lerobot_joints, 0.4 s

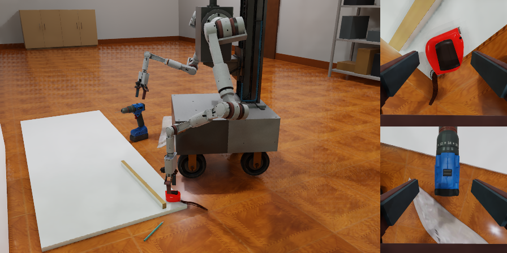R joints 110 -58 -88 -89 41 98 -36, 503 -466 319, 21 16 -97, 59 -81 -1, 78. L joints -80 -50 144 -99 -16 61 -35, 312 423 78, -1 0 -100, -33 -94 0, 76. Torso joints 129. Base. Camera 353 1911 960, -9 -94 -34, -100 9 0
{"right_j1.pos": 110.1, "right_j2.pos": -58.1, "right_j3.pos": -87.8, "right_j4.pos": -88.7, "right_j5.pos": 40.7, "right_j6.pos": 98.4, "right_j7.pos": -36.3, "right_grip.pos": 100, "left_j1.pos": -79.7, "left_j2.pos": -49.6, "left_j3.pos": 143.6, "left_j4.pos": -99.5, "left_j5.pos": -16.0, "left_j6.pos": 60.9, "left_j7.pos": -35.2, "left_grip.pos": 98, "t1.pos": 129.0, "forward.pos": 0.0, "left.pos": 0.0, "turn_left.pos": 0.0}

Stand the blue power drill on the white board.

{"right_j1.pos": 110.4, "right_j2.pos": -59.1, "right_j3.pos": -88.9, "right_j4.pos": -85.7, "right_j5.pos": 39.0, "right_j6.pos": 95.5, "right_j7.pos": -36.8, "right_grip.pos": 100, "left_j1.pos": -79.7, "left_j2.pos": -49.6, "left_j3.pos": 143.6, "left_j4.pos": -99.5, "left_j5.pos": -16.1, "left_j6.pos": 60.9, "left_j7.pos": -35.3, "left_grip.pos": 100, "t1.pos": 129.0, "forward.pos": 0.1, "left.pos": 0.0, "turn_left.pos": 0.0}
